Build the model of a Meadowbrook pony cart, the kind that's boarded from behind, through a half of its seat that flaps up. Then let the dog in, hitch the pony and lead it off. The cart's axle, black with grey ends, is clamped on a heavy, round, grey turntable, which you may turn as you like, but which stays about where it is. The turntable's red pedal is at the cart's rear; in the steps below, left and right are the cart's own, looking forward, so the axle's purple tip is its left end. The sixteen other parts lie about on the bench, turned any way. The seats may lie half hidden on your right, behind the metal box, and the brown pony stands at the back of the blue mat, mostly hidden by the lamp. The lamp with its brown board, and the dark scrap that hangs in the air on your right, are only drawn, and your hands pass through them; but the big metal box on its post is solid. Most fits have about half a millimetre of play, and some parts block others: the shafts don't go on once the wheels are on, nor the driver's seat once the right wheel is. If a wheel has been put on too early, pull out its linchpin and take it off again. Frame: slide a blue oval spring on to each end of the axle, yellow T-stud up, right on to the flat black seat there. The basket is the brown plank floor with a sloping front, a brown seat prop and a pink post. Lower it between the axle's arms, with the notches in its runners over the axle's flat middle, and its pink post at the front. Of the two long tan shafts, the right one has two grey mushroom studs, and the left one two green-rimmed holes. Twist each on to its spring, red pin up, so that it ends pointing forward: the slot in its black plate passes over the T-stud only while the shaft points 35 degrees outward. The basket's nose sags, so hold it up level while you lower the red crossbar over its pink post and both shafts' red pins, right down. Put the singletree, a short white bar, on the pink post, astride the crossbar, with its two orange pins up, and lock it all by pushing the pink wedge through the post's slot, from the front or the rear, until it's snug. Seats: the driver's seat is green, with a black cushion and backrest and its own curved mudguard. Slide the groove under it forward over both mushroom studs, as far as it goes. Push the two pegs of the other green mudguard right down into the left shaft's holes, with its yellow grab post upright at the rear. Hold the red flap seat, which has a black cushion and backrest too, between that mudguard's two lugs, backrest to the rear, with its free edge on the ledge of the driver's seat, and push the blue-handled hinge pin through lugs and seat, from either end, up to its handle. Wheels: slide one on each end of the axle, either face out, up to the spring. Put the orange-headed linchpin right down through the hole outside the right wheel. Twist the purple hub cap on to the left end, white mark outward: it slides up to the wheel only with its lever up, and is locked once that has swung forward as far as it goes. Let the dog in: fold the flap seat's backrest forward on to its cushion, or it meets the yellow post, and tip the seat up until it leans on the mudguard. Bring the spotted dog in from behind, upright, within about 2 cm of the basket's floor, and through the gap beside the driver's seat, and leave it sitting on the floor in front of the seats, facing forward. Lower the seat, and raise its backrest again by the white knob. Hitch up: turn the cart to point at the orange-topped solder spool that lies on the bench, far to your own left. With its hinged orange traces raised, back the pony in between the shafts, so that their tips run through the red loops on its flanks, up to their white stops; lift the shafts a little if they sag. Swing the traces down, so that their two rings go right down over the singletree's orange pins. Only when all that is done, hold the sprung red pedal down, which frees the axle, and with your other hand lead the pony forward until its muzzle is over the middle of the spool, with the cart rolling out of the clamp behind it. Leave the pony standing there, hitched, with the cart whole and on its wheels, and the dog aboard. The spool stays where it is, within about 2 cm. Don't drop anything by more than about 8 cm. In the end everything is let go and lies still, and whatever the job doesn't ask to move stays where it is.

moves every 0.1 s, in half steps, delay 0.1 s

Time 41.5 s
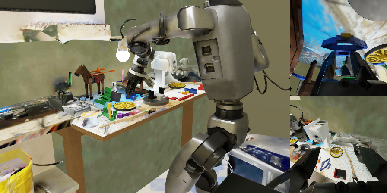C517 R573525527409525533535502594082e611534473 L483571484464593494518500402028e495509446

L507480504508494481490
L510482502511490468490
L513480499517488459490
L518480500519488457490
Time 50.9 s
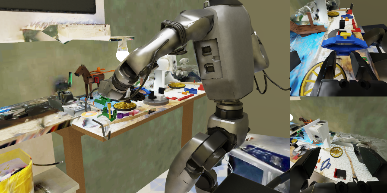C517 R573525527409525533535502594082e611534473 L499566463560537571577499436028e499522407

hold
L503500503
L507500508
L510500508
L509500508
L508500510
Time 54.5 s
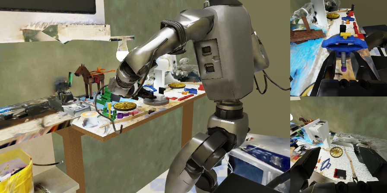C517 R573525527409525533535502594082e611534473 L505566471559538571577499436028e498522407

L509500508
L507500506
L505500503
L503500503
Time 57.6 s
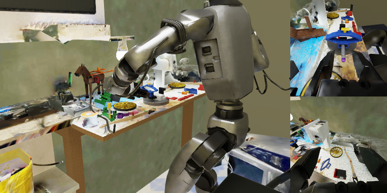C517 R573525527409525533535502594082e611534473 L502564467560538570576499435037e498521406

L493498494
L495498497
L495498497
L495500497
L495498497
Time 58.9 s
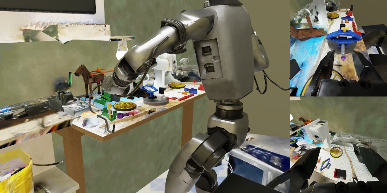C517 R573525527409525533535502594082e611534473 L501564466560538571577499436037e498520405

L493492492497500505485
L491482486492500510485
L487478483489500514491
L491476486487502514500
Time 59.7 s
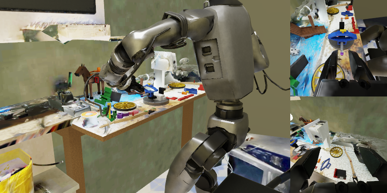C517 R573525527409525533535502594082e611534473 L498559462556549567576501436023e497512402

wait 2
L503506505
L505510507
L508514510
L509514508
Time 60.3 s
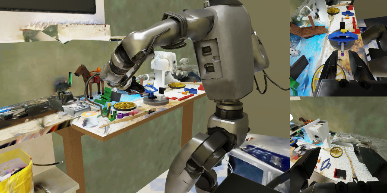C517 R573525527409525533535502594082e611534473 L499560464556549567576502436023e497513402

L507516508
L505514505
L503512505
L503510505
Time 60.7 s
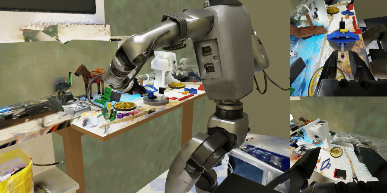C517 R573525527409525533535502594082e611534473 L500562465556549567576502436023e497514403

L503512505
L503512505
L503510505
L503508503
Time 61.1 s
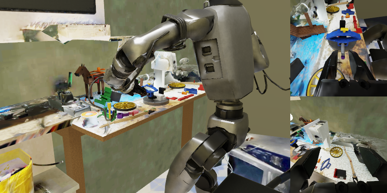C517 R573525527409525533535502594082e611534473 L501563466556549567576501436023e497515403

L503508503
L503506503
L503508503
L503508503
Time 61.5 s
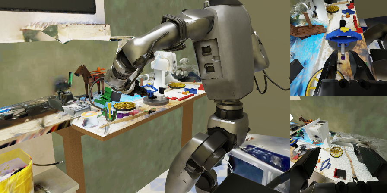C517 R573525527409525533535502594082e611534473 L501564466556549567576502436023e497516404

L503510505
L503510503
L503510503
L503508503
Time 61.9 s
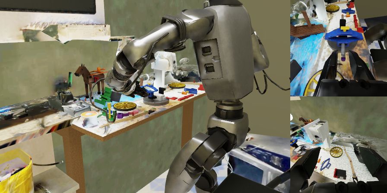C517 R573525527409525533535502594082e611534473 L502565467555549567577502436023e497517404

L503508503
L503506503
L502504502
hold
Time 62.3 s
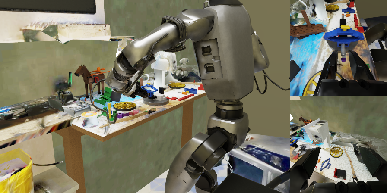C517 R573525527409525533535502594082e611534473 L502566467555549567577502436023e497517405

hold
hold
hold
hold
hold
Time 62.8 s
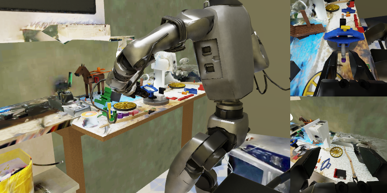C517 R573525527409525533535502594082e611534473 L502566467556549567576501436023e497517405

L500502500500502500487
L500502500500502500487
L500500500500502500493
hold
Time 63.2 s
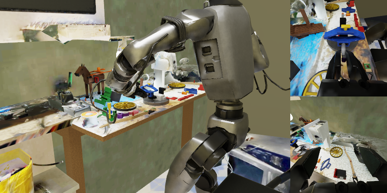C517 R573525527409525533535502594082e611534473 L502566467556549567576501435010e497518405

hold
hold
L498498502500504500500
L495498505500510500500
L494500507502512500500
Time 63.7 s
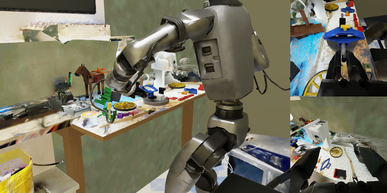C517 R573525527409525533535502594082e611534473 L502566468558550564574501432010e497518406

L492500507502512500500
L493498503502506500500
L493498505500506502500
L493498505500508502500
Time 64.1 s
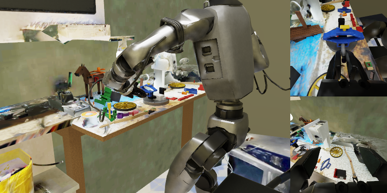C517 R573525527409525533535502594082e611534473 L502566468562549561570501428010e496519409

L490498506502510500500
L490498506502510500500
L492498507502508500500
L492496509502508500500
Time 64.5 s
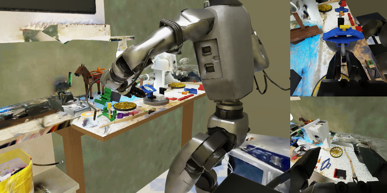C517 R573525527409525533535502594082e611534473 L501566469567549556564500423010e496521413

L490496508502510500500
L490496508502510502500
L492498509502510502500
L492498507502508500500
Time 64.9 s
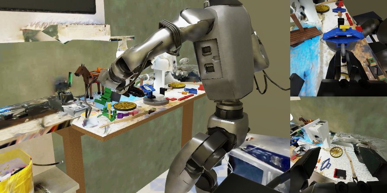C517 R573525527409525533535502594082e611534473 L500566470570549551559500419010e496522417

L493498505
L495496503
L495494503
L495494505
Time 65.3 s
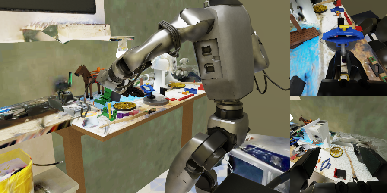C517 R573525527409525533535502594082e611534473 L500566470572549549556501417010e496523419

L495496503
L495496503
L495494503
L495496503
L495494503
L495494503
L495494503
L495496503
L495496503
L495496503502498500512
L495496503502498500512
L495496503502498500507
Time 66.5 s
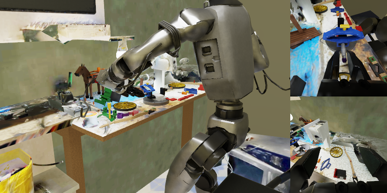C517 R573525527409525533535502594082e611534473 L500566470572549549556501417018e496523419

L497496503
L497496503
L497496503
L491488496
L486478491
L482472488
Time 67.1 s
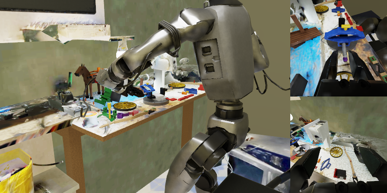C517 R573525527409525533535502594082e611534473 L499566470571549550557501418021e495522419

L484470488500502498500
L486472489
L485472486
L488482491
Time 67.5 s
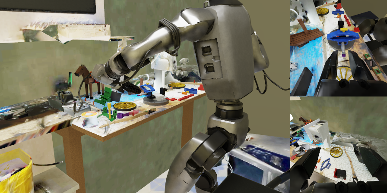C517 R573525527409525533535502594082e611534473 L496561467571549550557501418021e494520417

L497488497
L500494502
L502496502
hold
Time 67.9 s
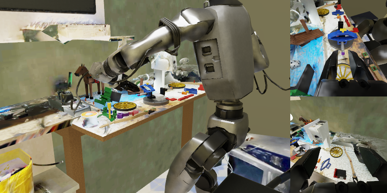C517 R573525527409525533535502594082e611533473 L495560467571549550557501418021e494519416

hold
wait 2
R490502500499490487461
R478506499495482476461
R470510498493474466474
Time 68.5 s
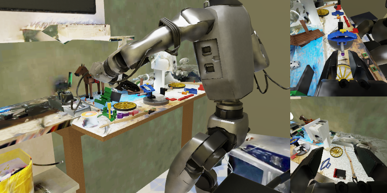C517 R572525528409531528530500596051e613531476 L495559467572549550557501418021e494519416

R470512496491476465493e540450550
R473514494492476463500e538444551
R472514490491476467500
R473514490493478468500
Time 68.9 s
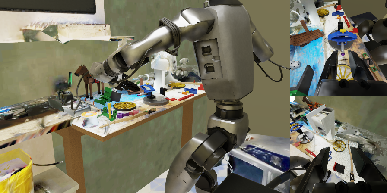C517 R567527527416552513514498599044e619523486 L495559467572549550557501418021e494519416

R479516491493480464500
R482516490496482462500
R484516488498482463500
R488518487500484463500
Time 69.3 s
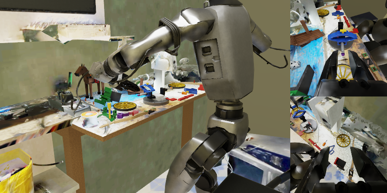C517 R563530525429571501500499600044e620514496 L495559467572549550557501418021e494519416

R490518488502482462500
R493518484504482462500e487444542
R494516482504482464500
R494516478504482464500
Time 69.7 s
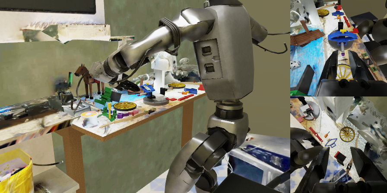C517 R562533522449586496487497599044e617505503 L495559467572549550557501418021e494519416

R496516479506482464500
R504518474506482462500
R508518473506482462500
R512518472508488465500
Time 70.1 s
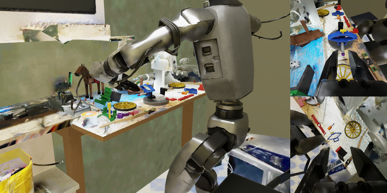C517 R561535517469595495473496596044e612497510 L495559467572549550557501418021e494519416

R515520470507494469500e462462525
R517524469505498468500e458468526
R518518475499500477500
R519528479496500481500
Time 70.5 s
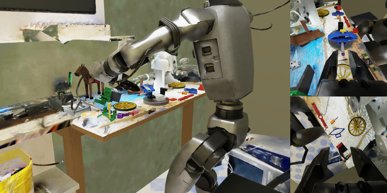C517 R561537513482598500466494594044e606491514 L495559467572549550557501418021e494519416

R516532491499500485500
R503530495504496491500
R505532495504496491500
R504532493502496490500
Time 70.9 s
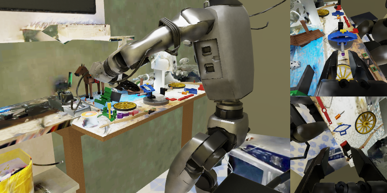C517 R563543511491600500463496593044e602492516 L495559467572549550557501418021e494519416

R501532494502496490500
R501532494504496491500
R504534499504494489500
R506534501504492489500
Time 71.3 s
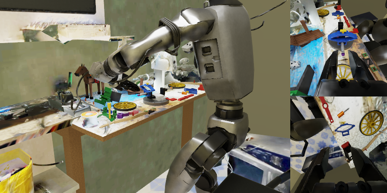C517 R564549509497600502459497591044e598495518 L495559467572549550557501418021e494519416

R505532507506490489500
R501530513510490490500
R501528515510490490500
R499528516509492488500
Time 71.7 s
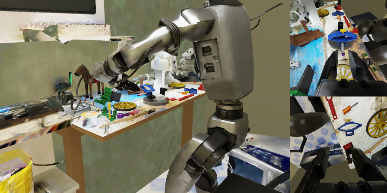C517 R565554509504600504452499588044e595498519 L495559467572549550557501418021e494519416

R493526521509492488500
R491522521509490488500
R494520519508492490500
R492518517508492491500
